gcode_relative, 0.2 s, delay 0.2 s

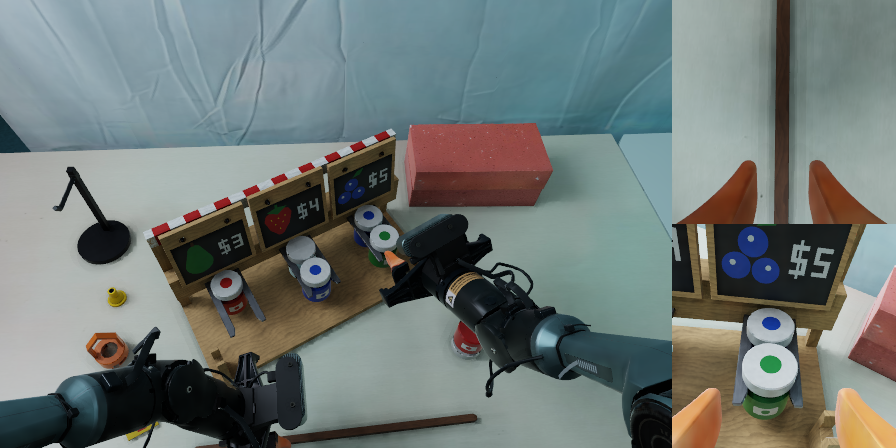R 385 -173 144, 82 33 -47, 42 -90 12, 63. L 161 18 60, 3 -43 -90, -100 -6 0, 29. Camera -13 -46 746, 59 -3 -80, -5 -100 0

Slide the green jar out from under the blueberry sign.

T1 G91 G1 X1.4 Y1.5 Z-3.5 A0.8 B0.8 C0.3 S64.5
T2 G91 G1 X0.0 Y0.0 Z0.0 A0.0 B0.0 C0.0 S29.6
